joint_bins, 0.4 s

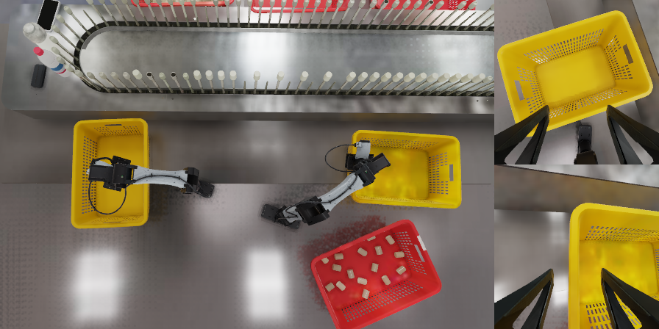R joints -37 100 95 -57 -19 -51, 372 -445 218, 54 0 -84, 28 -94 18, 67. L joints 106 77 99 -84 6 10, -59 507 320, -3 48 -88, 100 7 1, 83. Camera -1 -17 1532, 13 2 -99, 33 -94 2

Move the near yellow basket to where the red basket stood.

127 130 104 153 128 128 175 157 134 118 140 140 143 176
